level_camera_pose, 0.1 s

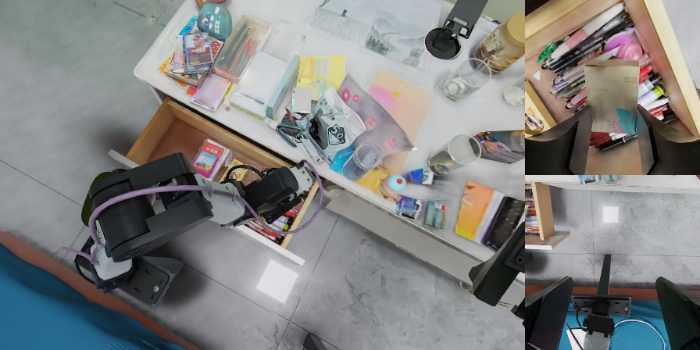R 322 459 -32, 19 89 41, 89 1 -45, 87. L 29 860 154, 45 85 27, 53 -2 -85, 44. Camera 1028, 0 97 25, 100 0 0
R581615242519589541589501455087 L507715288545585527553498415044

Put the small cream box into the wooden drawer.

R580615242 L505721288545585527553498415034
